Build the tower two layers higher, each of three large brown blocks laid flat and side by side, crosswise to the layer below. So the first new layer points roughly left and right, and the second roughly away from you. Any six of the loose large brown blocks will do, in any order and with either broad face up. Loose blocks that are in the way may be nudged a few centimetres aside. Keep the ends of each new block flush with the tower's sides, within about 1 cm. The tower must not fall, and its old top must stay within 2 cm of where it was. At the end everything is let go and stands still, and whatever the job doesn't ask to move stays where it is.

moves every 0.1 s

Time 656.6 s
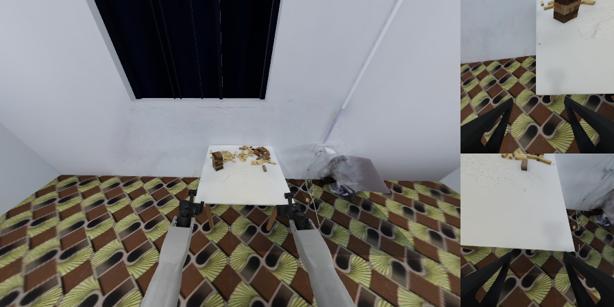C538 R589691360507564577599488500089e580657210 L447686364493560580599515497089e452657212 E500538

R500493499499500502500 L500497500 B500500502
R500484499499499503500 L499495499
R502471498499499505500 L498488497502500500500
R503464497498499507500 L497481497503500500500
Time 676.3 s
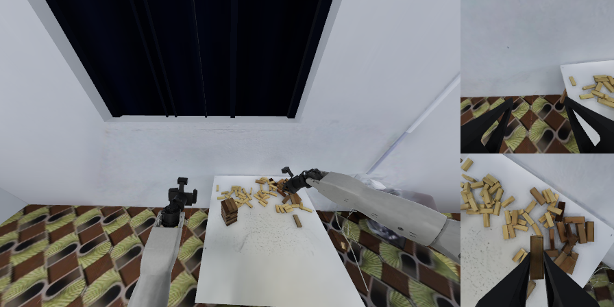C537 R578660371468587537578502563021e651590261 L439646359493546589599515500089e444655208 E500538

R443470479502473500490e499477518
R442470478502472500490e496477521
R436468476502469500490
R431465477503469501490
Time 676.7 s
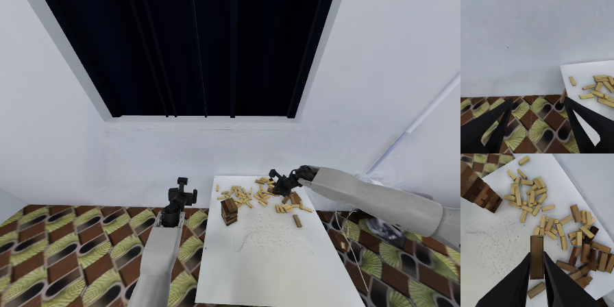C537 R556652360457588521548502588021e649584268 L439646359493546589599515500089e444655208 E500538

R432467478503472501490
R437472478502474500490
R438477475501474500490
R436478474501473500490
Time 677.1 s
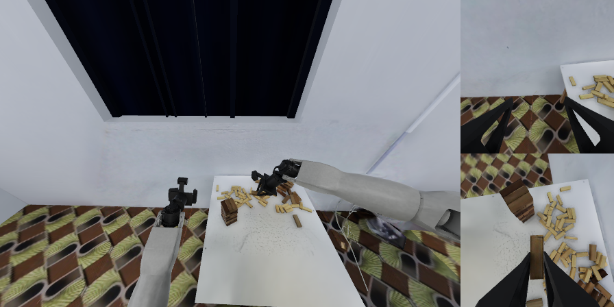C537 R531643349451587504512502599021e641579280 L439646359493546589599515500089e444655208 E500538

R435481474501470501490
R436485475502468501490
R445491480502476500490
R455496485501484500490e467510521
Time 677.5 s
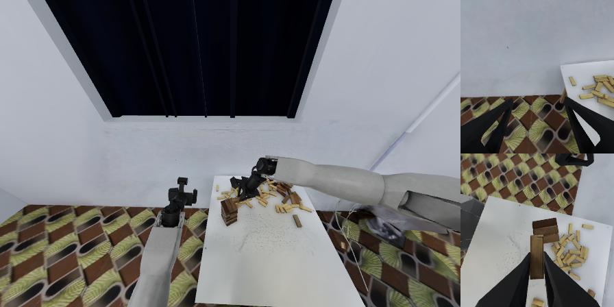C537 R507639339452587486474500596021e628577293 L439646359493546589599515500089e444655208 E500538

R469500488500487500490e475515512
R478507490500489500490
R489513491499492499490
R492509495500495500490
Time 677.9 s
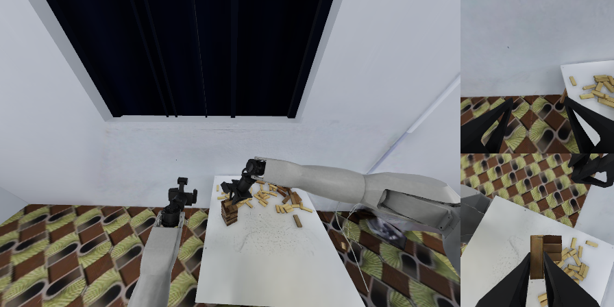C537 R500641335454587480461500592021e620581296 L439646359493546589599515500089e444655208 E500538

R497508499
R499508501e497513497
R500509501e497515496
R500513498
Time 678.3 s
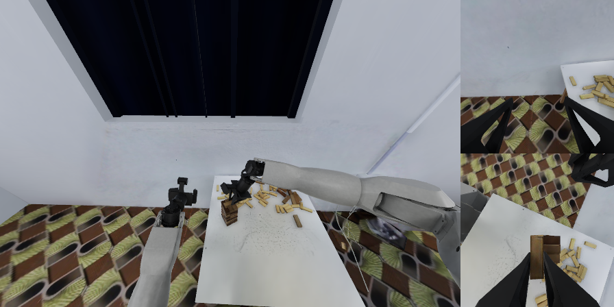C537 R499644336454587481460499592021e619584296 L439646359493546589599515500089e444655208 E500538

R501513497
R500510499
R500505501
R500502501
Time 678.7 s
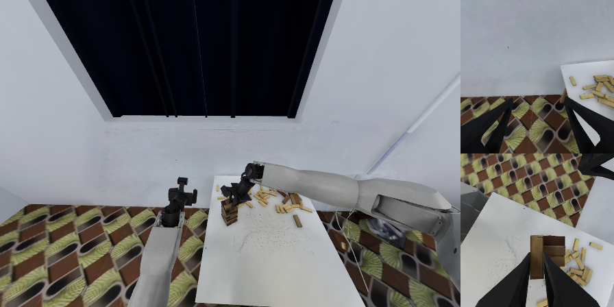C537 R499647335454587480460500592021e619586295 L439646359493546589599515500089e444655208 E500538

hold
hold
R500503501500502499490
R500507502
R500510502500503500490
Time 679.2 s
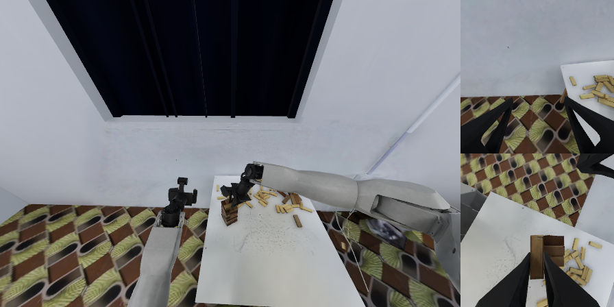C537 R499648336454587481461499592021e619586295 L439646359493546589599515500089e444655208 E500538

R500511501500504500490
R501511500
R501510500
R500509501e498511496
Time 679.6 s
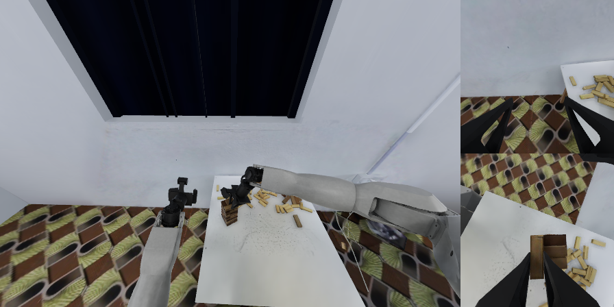C537 R499652337454587483464499593021e619589294 L439646359493546589599515500089e444655208 E500538

R500509500e497512496
R499508496
R500504497
hold
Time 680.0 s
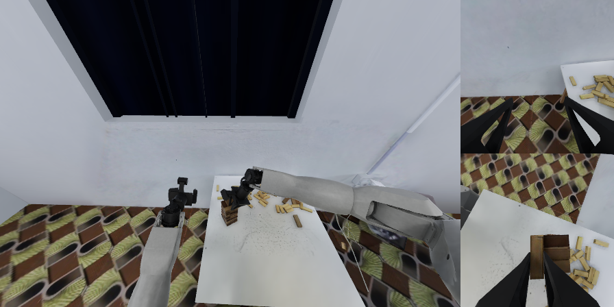C537 R499654336453587483465500594021e618592293 L439646359493546589599515500089e444655208 E500538

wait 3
R501499499
R501499499499500500522
R501500499500500500522
R500500500500500500520
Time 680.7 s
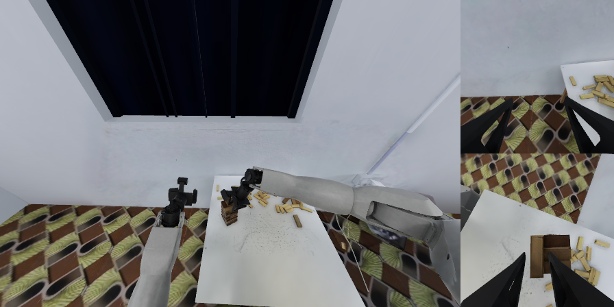C537 R499654336454587482464500593041e618592293 L439646359493546589599515500089e444655208 E500538

hold
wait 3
R502495501
R504491501
R503485501
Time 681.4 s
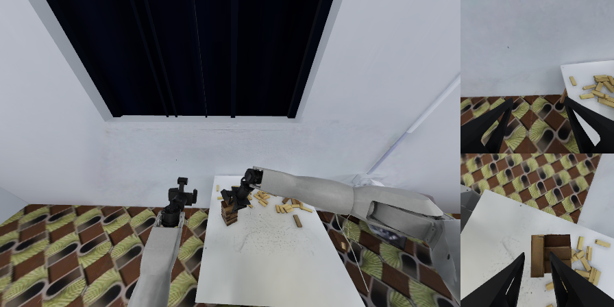C537 R500654336454587482464501593042e618591293 L439646359493546589599515500089e444655208 E500538

R503478502
R506469503
R510464502501502500500
R530473503500516500514
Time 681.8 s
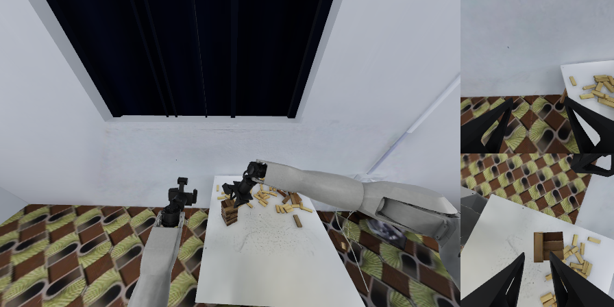C537 R502642337453587484468500595045e623587292 L439646359493546589599515500089e444655208 E500538

R547483502500528500514
R563500499499535500508e555516446
R571516494498538499500e555523436
R575527491497539499500e551524429
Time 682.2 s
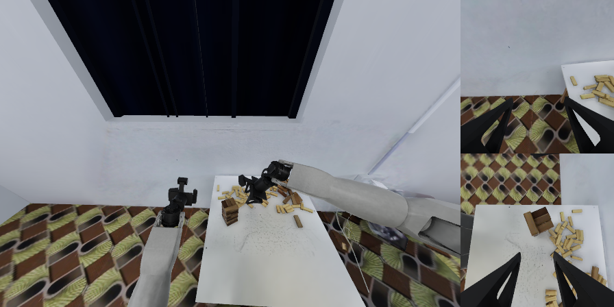C537 R520639339449586505508498600055e638590277 L439646359493546589599515500089e444655208 E500538

R581531491497540499500e549520425
R587535492498543499500e547515422
R594538492498546499500e545512419
R601544490497550498500e542507417
